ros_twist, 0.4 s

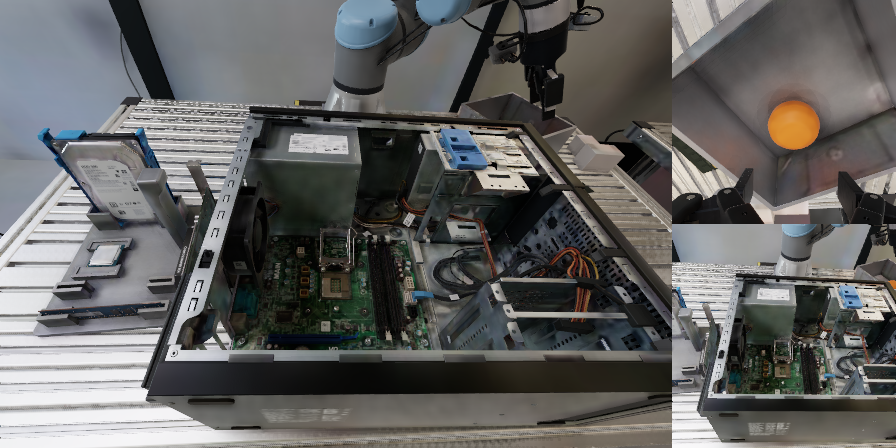R 398 -83 100, 49 -9 -86, 17 99 0, 73. Camera -107 -668 385, 9 65 -75, 100 -5 7

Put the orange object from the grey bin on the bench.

twist: {linear: {x: -0.001, y: -0.002, z: -0.129}, angular: {x: 0.00, y: 0.00, z: 0.00}}
gripper: {position: 0.072}
